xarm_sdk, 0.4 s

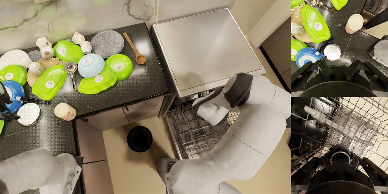R 388 -519 -207, -1 -1 -100, -70 -71 1, 71. L 244 518 185, 1 0 -100, -75 -66 -1, 85. Camera 100 -106 901, 33 2 -94, 7 -100 0
right.set_servo_cartesian([388.3, -519.4, -207.2, 179.4, 0.0, -44.6])
right.set_gripper_position(712)
left.set_servo_cartesian([244.3, 517.6, 185.0, -179.7, -0.6, -48.6])
left.set_gripper_position(850)

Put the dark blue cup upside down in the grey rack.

right.set_servo_cartesian([391.8, -519.4, -255.1, 179.8, -0.2, -44.8])
right.set_gripper_position(311)
left.set_servo_cartesian([244.1, 517.4, 185.0, -179.7, -0.7, -48.6])
